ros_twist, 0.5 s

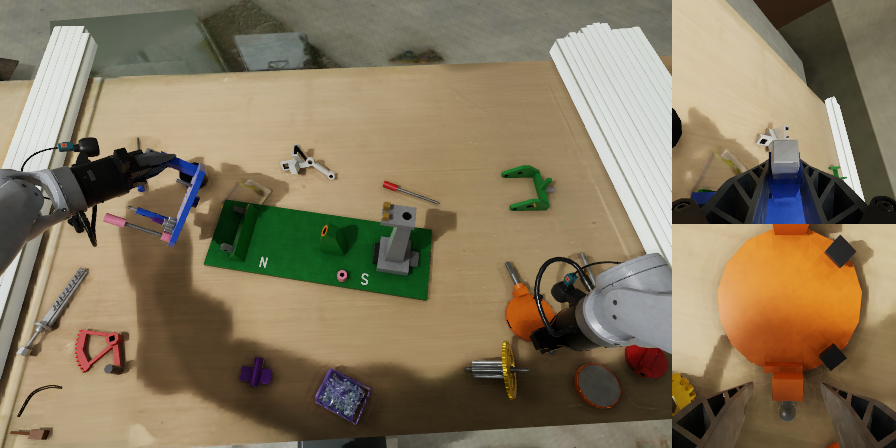R 223 -367 29, 0 0 -100, 22 -98 0, 43. L 552 289 155, 55 -75 -35, -11 -49 87, 16. Camera 101 15 757, 46 -2 -89, -5 -100 0

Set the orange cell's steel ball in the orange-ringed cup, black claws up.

right_twist: {linear: {x: 0.001, y: 0.001, z: 0.021}, angular: {x: 0.00, y: -0.01, z: 0.01}}
right_gripper: {position: 0.000}
left_twist: {linear: {x: 0.000, y: 0.000, z: 0.000}, angular: {x: 0.00, y: 0.00, z: 0.00}}
left_gripper: {position: 0.000}
